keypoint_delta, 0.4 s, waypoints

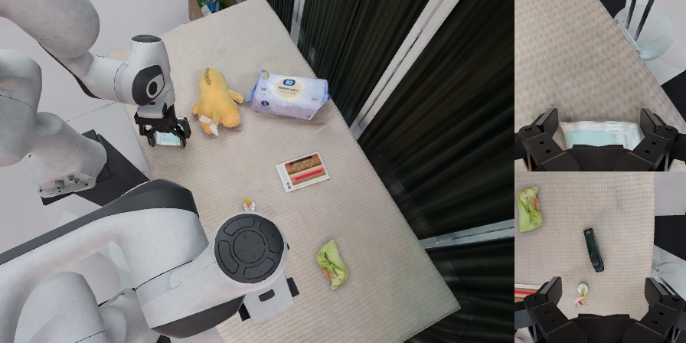R -14 669 32, -2 100 1, -91 -1 -40, 85. L -273 954 389, -3 88 -47, -100 0 7, 85. Camera 968, 0 95 30, 100 0 0

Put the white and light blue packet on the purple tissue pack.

L501503502499500501499501501
